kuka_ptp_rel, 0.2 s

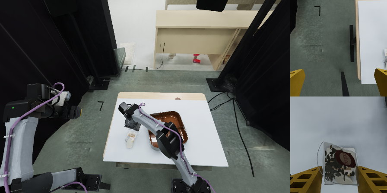R joints 48 131 115 -67 0 64, 317 42 81, 8 9 -99, -27 -96 -11, 41. L joints 13 77 99 -83 7 11, 278 352 326, 49 -2 -87, -1 -100 1, 93. Camera -46 -70 870, 63 4 -78, 4 -100 -2

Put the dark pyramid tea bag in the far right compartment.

R: PTP_REL {A1 -0.03, A2 0.01, A3 0.02, A4 0.25, A5 0.03, A6 -0.03}
R: GRIP(37.8)
